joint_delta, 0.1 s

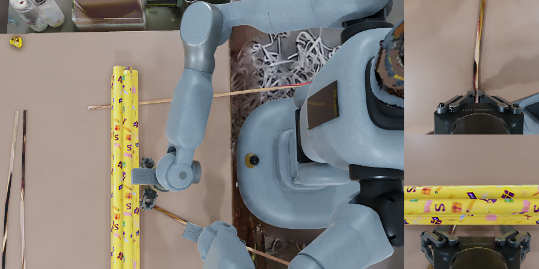R joints -3 90 -67 74 128 -7 70, 520 130 15, 42 5 -90, 2 -100 -5, 102. L joints 130 58 -33 -118 -136 10 -14, 295 280 13, 1 -1 -100, -37 -93 0, 6. Camera 333 203 1361, 0 -17 -99, -100 1 0

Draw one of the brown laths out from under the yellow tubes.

L499490516455513465476495
